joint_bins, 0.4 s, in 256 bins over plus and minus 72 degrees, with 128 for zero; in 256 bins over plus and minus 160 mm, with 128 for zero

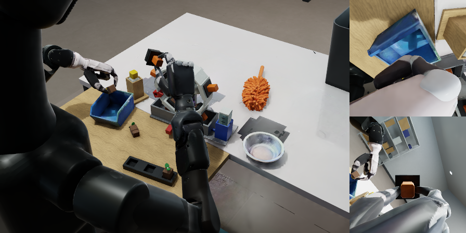R joints -38 -10 28 -7 -30 -6 -17, 438 29 318, 20 97 11, 38 -18 91, 19, tips -14 91 166, -12 129 173, -20 99 121, -39 101 117, -57 106 111. L joints -32 44 -3 -2 20 6 -59, 454 256 115, -11 -53 -84, 95 -32 7, 17, tips 8 103 163, 7 144 175, 24 114 117, 31 107 108, 55 106 110. Camera -214 -485 834, 62 44 -65, 57 -82 -2

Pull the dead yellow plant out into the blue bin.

128 128 128 128 128 128 128 0 128 128 128 128 128 128 128 128 128 128 128 128 128 128 128 131 128 123 132 128 124 137 0 128 128 128 128 128 128 128 128 128 128 128 128 128 128 128
